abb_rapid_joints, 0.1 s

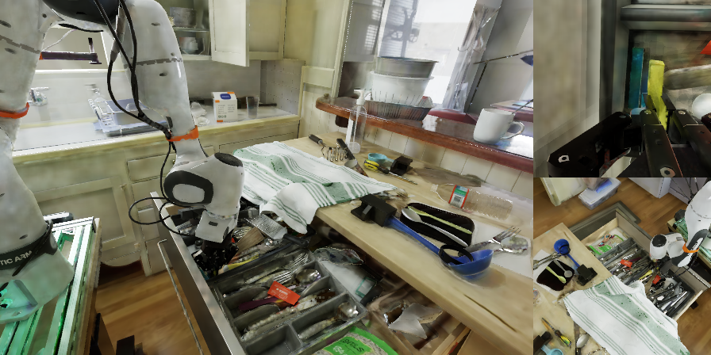R joints 10 27 -15 -145 18 162 60, 384 -66 -159, -17 -1 -99, 97 15 -17, 12. Camera 273 -598 417, 40 80 -45, 90 -43 4
MoveAbsJ [10.3,27.2,-14.7,-145.5,18.2,161.8,59.5], vmax, fine, tool0;
g_MoveTo 11.5;

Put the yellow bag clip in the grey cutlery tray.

MoveAbsJ [17.7,23.3,-22.6,-143.6,11.0,150.1,66.7], vmax, fine, tool0;
g_MoveTo 0.0;
